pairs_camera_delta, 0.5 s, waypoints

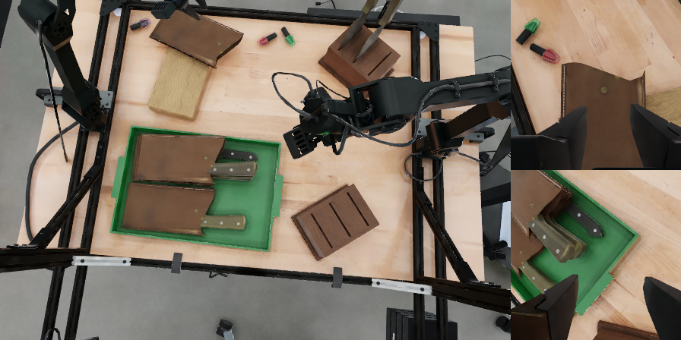R 104 -71 785, -46 11 88, 79 -41 46, 43. L -136 -389 882, 49 44 75, -50 85 -18, 28. Camera 967, 1 -20 -98

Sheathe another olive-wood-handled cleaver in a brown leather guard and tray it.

R: position x=+75 y=-75 z=-4 rotation rx=-14.0 ry=+10.9 rz=+31.1 grip=+1 | L: position x=+0 y=+0 z=+0 rotation rx=-0.1 ry=-0.1 rz=+0.0 grip=+1
